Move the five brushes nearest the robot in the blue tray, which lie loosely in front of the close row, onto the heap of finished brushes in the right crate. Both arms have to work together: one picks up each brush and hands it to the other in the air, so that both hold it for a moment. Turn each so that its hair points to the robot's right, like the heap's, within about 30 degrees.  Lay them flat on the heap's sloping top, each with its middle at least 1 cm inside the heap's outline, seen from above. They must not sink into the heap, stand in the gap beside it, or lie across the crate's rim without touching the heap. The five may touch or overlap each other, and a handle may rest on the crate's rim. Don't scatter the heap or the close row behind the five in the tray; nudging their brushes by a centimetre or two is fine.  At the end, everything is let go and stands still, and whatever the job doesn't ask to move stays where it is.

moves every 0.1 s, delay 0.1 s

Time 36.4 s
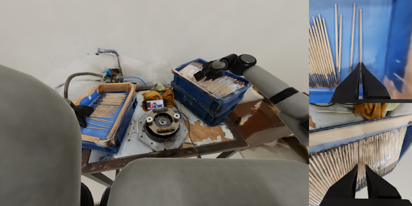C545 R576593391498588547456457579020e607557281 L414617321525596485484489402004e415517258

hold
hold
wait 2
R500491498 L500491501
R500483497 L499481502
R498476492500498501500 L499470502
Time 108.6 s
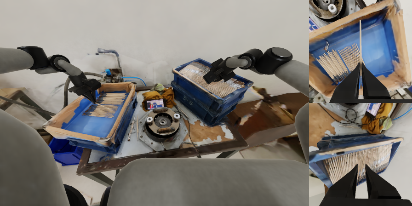C545 R572581370486588546445455570019e620546266 L429592339523596483450496414004e421512267

R473500486500488503500 L527491506503512499497
R474500487500488503500 L527493507503512499497
R469500485500485503500 L528496507504512499497
R472499487500487503500 L526497506503511499497
R471499486500487504500 L527496506503511499497
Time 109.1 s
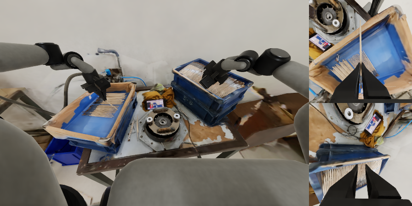C545 R559581364473587541433453557019e620546266 L442590341521596482433501425004e423512270

R468497484500486504500e497500505 L528496507504512500497
R470497486500487504500e497499505 L526497506503511499497
R471495487501487503500 L528496507503512499497
R468495485501486504500 L529497507504513499497
R472498486500488503500 L526498505503511499497
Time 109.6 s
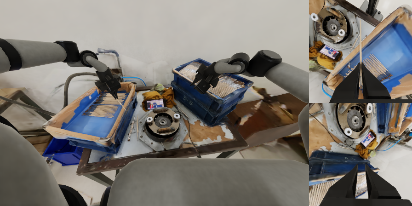C545 R545581356460586533424449541019e618548269 L455590344519597483420505440004e425513275

R472498487500487503500 L527498506503511499497
R468497485500485503500 L528499507504512499497
R474498487500488502500 L527499505503511499497
R474498487500488502500 L527500504502511499497
R471498485500486502500 L528500505503512499497e506511513
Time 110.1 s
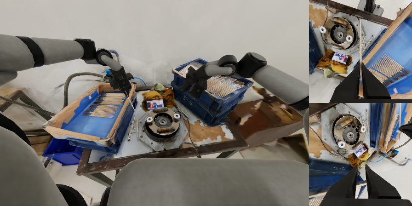C545 R531581349449583522420445524019e614553273 L468590347518597485410510457004e429515281

R473498486500487503500 L526499505503511499497e505510511
R474497487501487503500 L525502502502511499497
R471499486501486502500 L526503503502512500497
R473499486500487502500 L525500504502511500497
R475503489501488502500 L525499505502511500497
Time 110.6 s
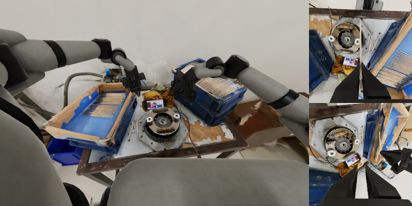C545 R516581341441580508420440506019e608558280 L482590350518597486404514476004e433519287

R474509488501487502500 L524501506503511500497
R473512487500488502500 L525501505503510500497
R482513493500493501500 L523501504501507500497
R489515498501497499500 L517500504501503500497
R493516498 L513500503501502501497
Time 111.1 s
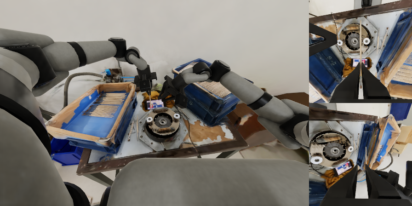C545 R506585337437578498422437493019e601564285 L495591352517598487402516492004e439523294

R494515496500498500500 L510500503
R495512497 L509499503
R495509498 L505499503
R495507498 L503500503500501501497
R496508497 L504500503
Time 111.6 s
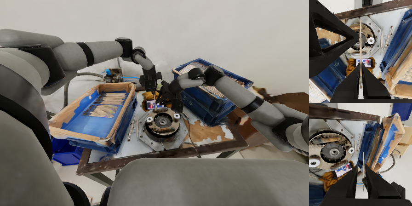C545 R503591336438579498422438491019e598568285 L500591353517598487402517494004e442524296

R496508497500498501500 L505500502
R495508497 L504500501
R496505498
R498503498 L498499502
L497499502
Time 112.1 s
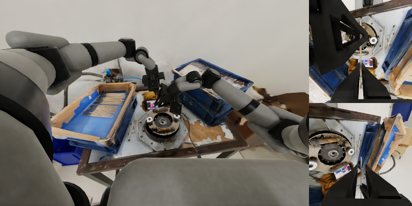C545 R502594336438578497422438490019e597570285 L503591353518598487402517495004e443525297

L497499501
L498499501
L498499501
L498499501
L499498501
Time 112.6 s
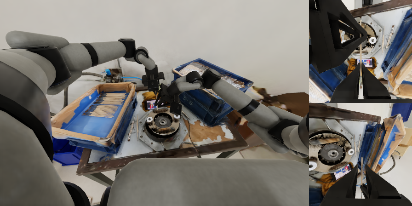C545 R502594336438578497422438490019e597570285 L502591354517598487401516495004e444525297

hold
hold
R499500499500500500480
R499500499500500500480
R500500500500500500493
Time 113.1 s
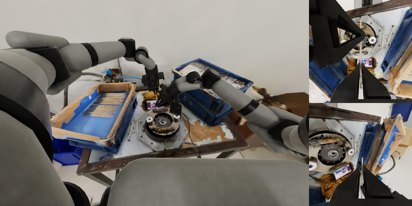C545 R502594336438578497422438490005e597570285 L502591354516598487401516495004e444525297

hold
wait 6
L500500500500500500514
L500500500501500500513
L500501500500500500510
hold
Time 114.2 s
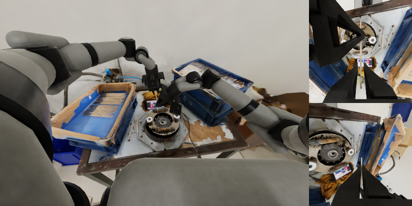C545 R502594336438578497423438490003e597570284 L502591354516598487401516495015e444524297

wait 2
L499495501
L498490501
R510498505 L495486501
R521496510500501500497 L494484502
R531494516500507498497 L487486502
R534490519501512498497 L483488500
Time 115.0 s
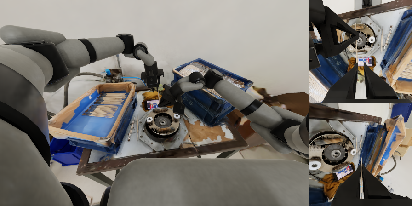C545 R507595337438579497422438492003e599568283 L501587354517598487401516495016e443522297

R523493513501509499497 L486492500
R523495512500511498497 L485494500e499489495
R528495513499515498497 L483494499e498489494
R527495513500513498497 L484494499
R527496513500513498497 L483494498
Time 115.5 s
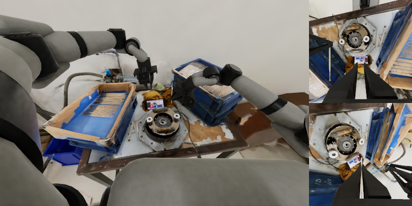C545 R521591345443582510419442507003e608563278 L493583354516598487401515495016e442518294

R528494514500515498497 L479493497
R526494514501513498497 L480494499
R526496512500512498497 L488498499
R529495514500515498497 L498500498
R526495514501513497497
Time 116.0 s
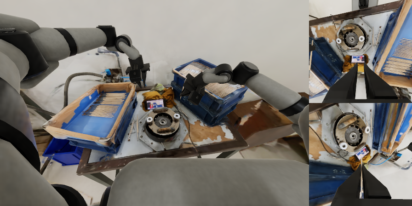C545 R534589351450584523420446525003e614558272 L486581354517598487401516494016e439517292

R525495512500512497497 Le504494500
R529495513500515498497 Le505494500
R527494513501513498497
R525496512500512498497e507483493 L502500500
R529495514500515498497e507481493
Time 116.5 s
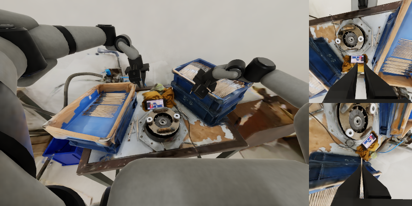C545 R548587357461586533425450543003e618551267 L485580354516598487401515494016e440515292

R526493513501513497497
R525491513501512497497
R529491515501514497497
R526491513502512497497
R527493512501513497497
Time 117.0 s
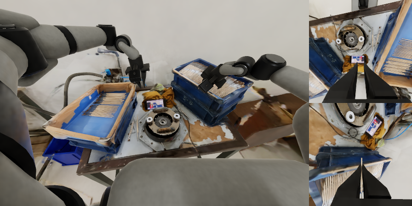C545 R561585363474587541435452559003e620546265 L486580354516598487401516494016e440515292

R532493515500515496497
R527493513500512497497
R527498513501513497497
R530501515502515496497
R528504513501513496497
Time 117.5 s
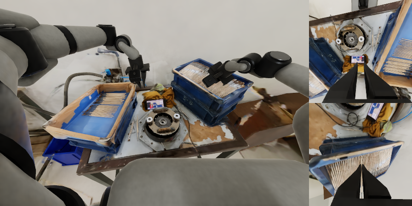C545 R574583369487588546447455572003e621544264 L486580354516598487401516494016e440515292

R517510508500508498497e499501502
R509515504500504499497e499502501
R507513504
R507508505502502500497
R506510504500503500497
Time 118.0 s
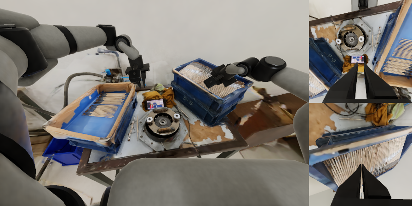C545 R581589372495588547453456577003e620545265 L486580354516598487401516494016e440515292

R504508504
R503507502
R504507502
R504508502501502500497
R503508502
